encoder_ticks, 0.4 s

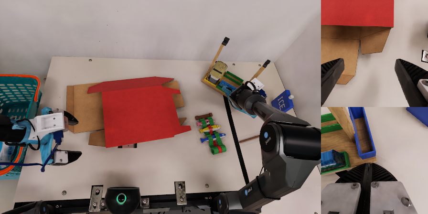R joints -9 103 -56 -49 30 85, 387 -432 25, 36 -44 -82, -79 -62 -1, 0. L joints 15 75 -39 -42 66 117, 221 200 89, 16 -59 -79, -98 -19 -5, 92. Camera 2 -1 711, 47 -12 -88, -5 -99 10
1947,3223,1409,1486,2389,3015,0,2224,2907,1608,1574,2795,3377,92

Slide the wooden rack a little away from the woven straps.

1872,3239,1392,1552,2294,2821,0,2224,2907,1608,1574,2795,3377,92
